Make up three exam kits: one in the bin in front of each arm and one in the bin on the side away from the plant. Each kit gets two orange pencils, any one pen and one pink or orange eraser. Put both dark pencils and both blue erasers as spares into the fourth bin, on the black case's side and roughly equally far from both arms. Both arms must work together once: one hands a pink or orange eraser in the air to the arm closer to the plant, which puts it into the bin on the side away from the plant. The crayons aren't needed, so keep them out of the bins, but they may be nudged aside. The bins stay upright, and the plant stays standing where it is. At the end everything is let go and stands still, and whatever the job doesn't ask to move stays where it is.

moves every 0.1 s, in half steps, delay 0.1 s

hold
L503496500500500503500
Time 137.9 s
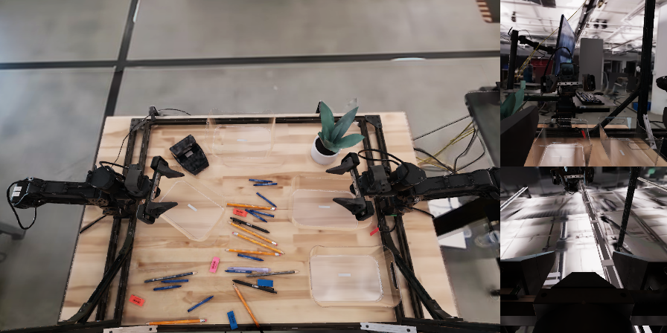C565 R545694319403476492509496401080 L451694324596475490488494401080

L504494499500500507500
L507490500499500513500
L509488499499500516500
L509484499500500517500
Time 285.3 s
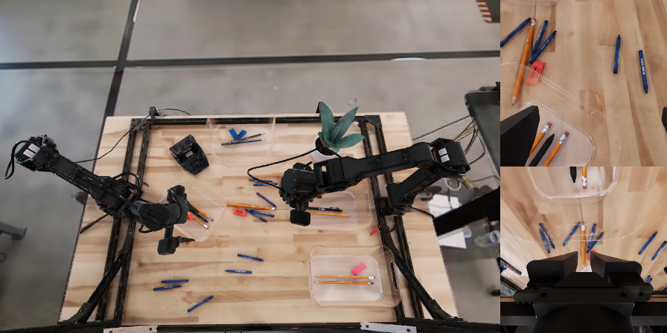C565 R525735322465594504489500401016 L454722305567574493495496400079

R449546507496500466500
R451554507498502465500
R456560506496502466500
R463560506495502469500
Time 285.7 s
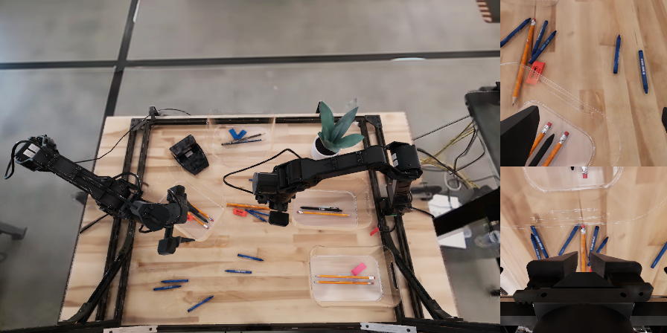C565 R516744324488599502489500401016 L454722305567574493495496400079

R475556506496500473500
R482544505496500481500
R490526502498500490500
R496512501
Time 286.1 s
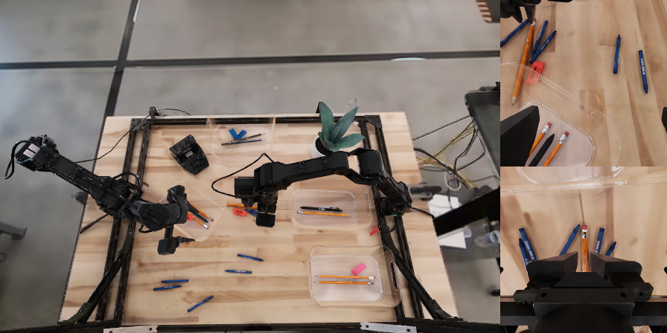C565 R512754325504600499488499401016 L454722305567574493495496400079

hold
hold
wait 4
R500508500
R499516498
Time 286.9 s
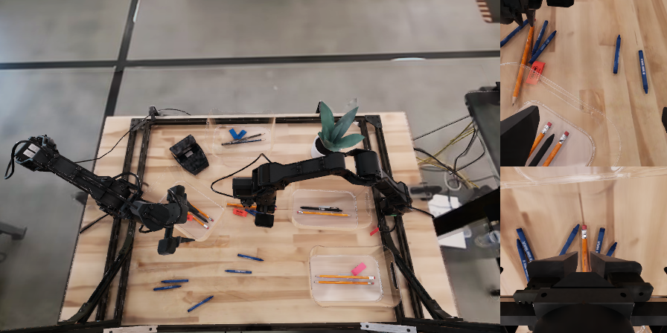C565 R511755325505600498488499401016 L454722305567574493495496400079

R500520500
R502520499
R502518499
R501516502
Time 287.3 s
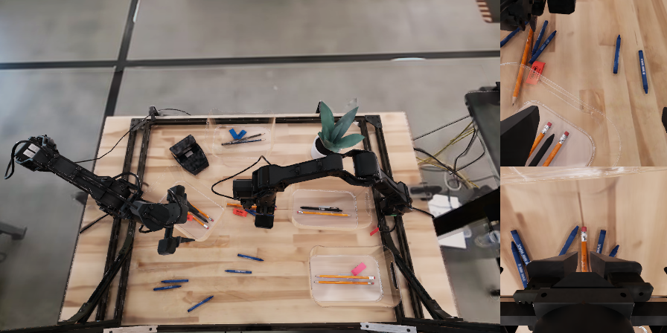C565 R511758325505600498488499401016 L454722305567574493495496400079

R500514500
R502512499
R502510499
R502508499500500497483
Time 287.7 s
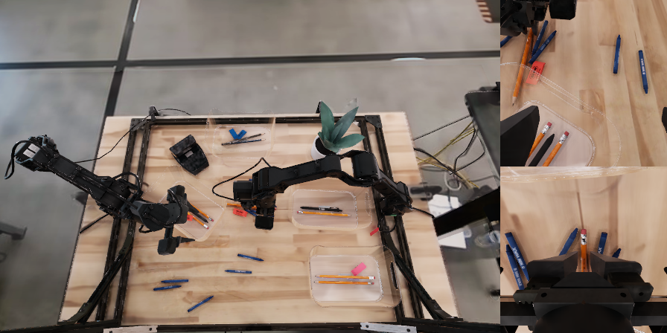C565 R512761324505600498488499401016 L454722305567574493495496400079

R501502502500500497483
R500502500500500500493
R503502500500500500494
R503502500500500500494
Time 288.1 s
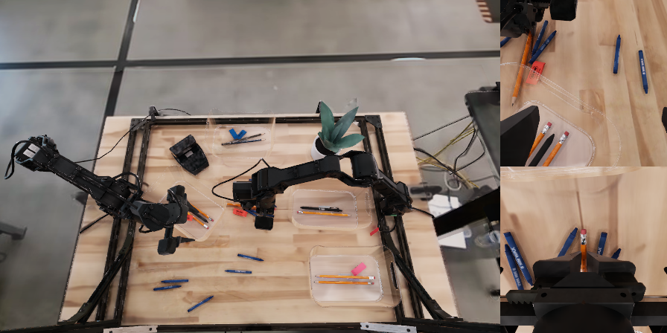C565 R511761324505600499488499401007 L454722305567574493495496400079

R503490500
R504480499
R503472500
R498482501
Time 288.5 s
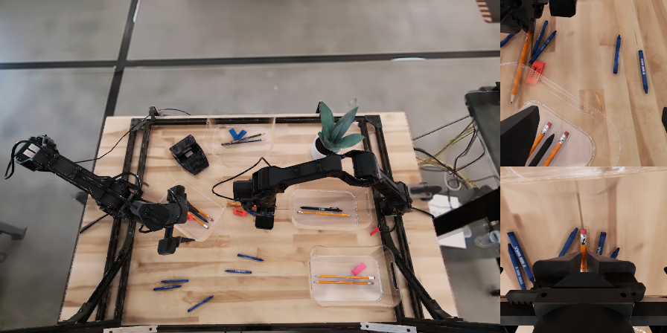C565 R512759324506600499488499401007 L454722305567574493495496400079

R500492500
hold
hold
R505484504
R516446509497500507494
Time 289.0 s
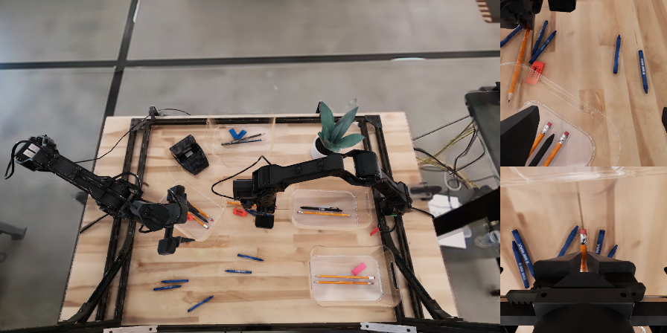C565 R512757324505600499488499401007 L454722305567574493495496400079

R530402515496498512494
R543384519496498515494
R546394517496496515494
R535430512498498511494
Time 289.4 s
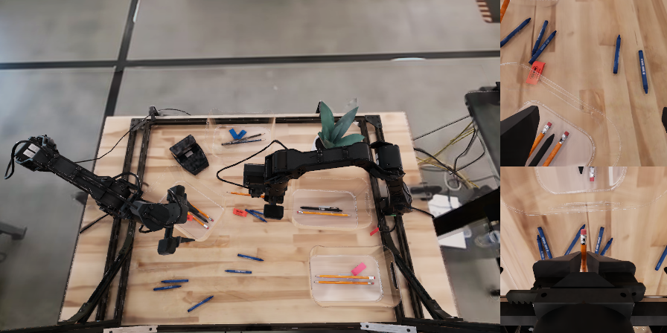C565 R517738327497600496489496401007 L454722305567574493495496400079

R518472505
R504496499
hold
hold
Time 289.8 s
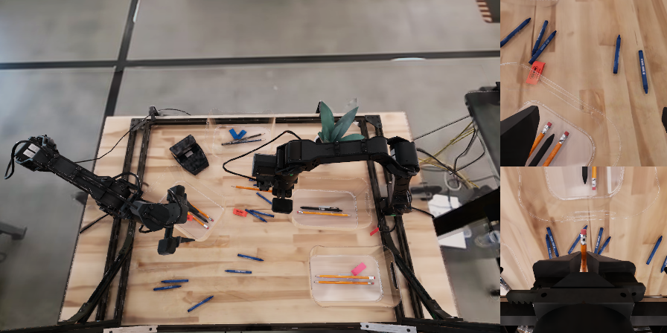C565 R521732328494600496490495401007 L454722305567574493495496400079

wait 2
R513498498
R546492492499496496494
R588488487500492490494
R625486484501488484494
R651494482503486483494
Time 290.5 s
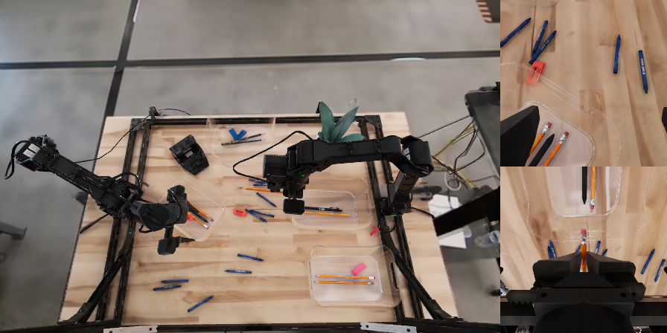C565 R533730327498600495493495400007 L454722305567574493495496400079

R661502486502486482494
R660514488502486482494
R642520491501486484494
R613520494501488487494
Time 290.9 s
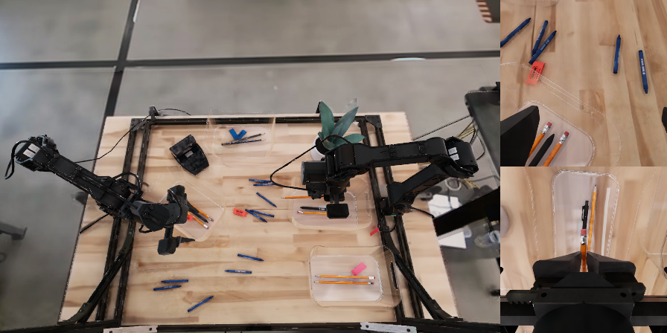C565 R564729324510599497502497400007 L454722305567574493495496400079

R568514496500494493494
R528506498
R506502501
hold
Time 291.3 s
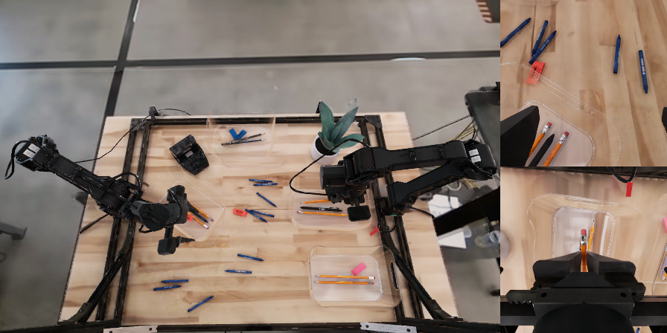C565 R576731323515599497506496400007 L454722305567574493495496400079

hold
hold
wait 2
R498510501
R497540502501506502494
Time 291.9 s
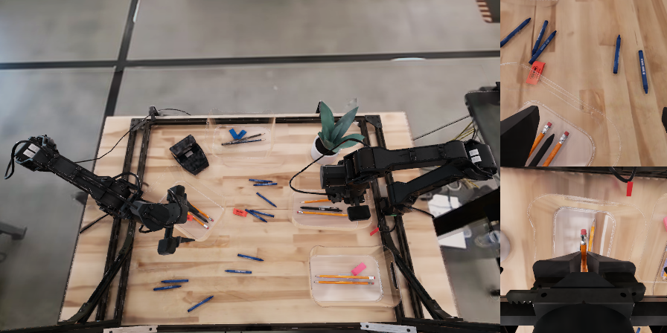C565 R576731323515599497506496400007 L454722305567574493495496400079

R497572507503512500494
R502594510503516500494
R510596510503516500494
R516584509503514500494
